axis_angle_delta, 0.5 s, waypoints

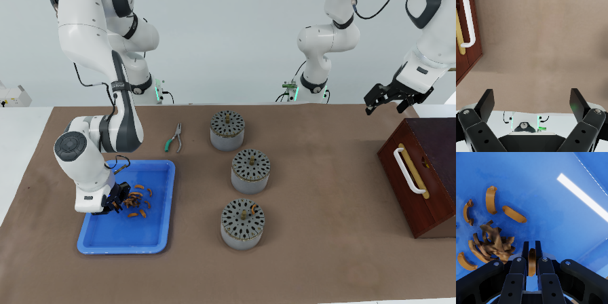R 638 -387 37, -3 1 -100, 67 -74 -2, 10. L 518 393 330, -14 0 -99, 4 -100 0, 88. Camera 1037 -77 865, -59 5 -80, 5 100 3

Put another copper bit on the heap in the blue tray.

right position: 1.0 -0.2 -0.9; rotation: -0.24 -0.68 0.69 2.1; gripper: 0.0
